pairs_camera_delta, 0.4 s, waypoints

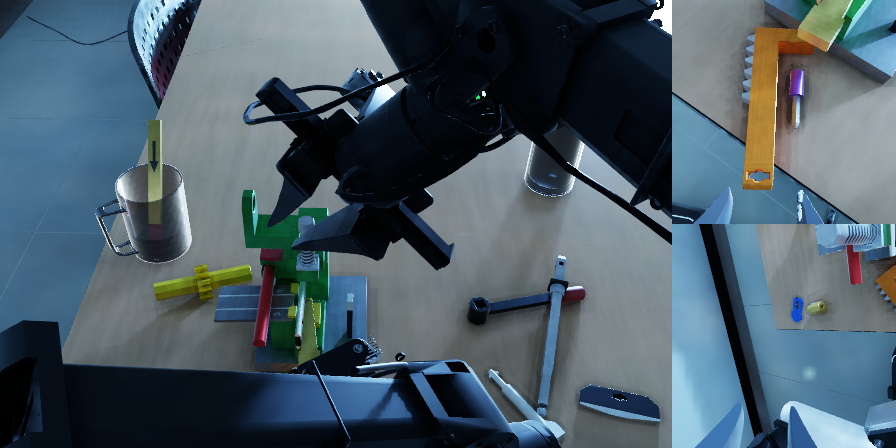R -32 3 516, -63 44 65, 71 67 24, 21. L 5 203 611, -34 15 93, 86 -34 38, 32. Camera 600, 0 -76 -65

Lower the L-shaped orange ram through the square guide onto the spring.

R: position x=-2 y=+1 z=-5 rotation rx=+3.8 ry=-1.0 rz=-4.6 grip=-1 | L: position x=-4 y=-1 z=-2 rotation rx=+0.2 ry=-0.6 rz=+0.9
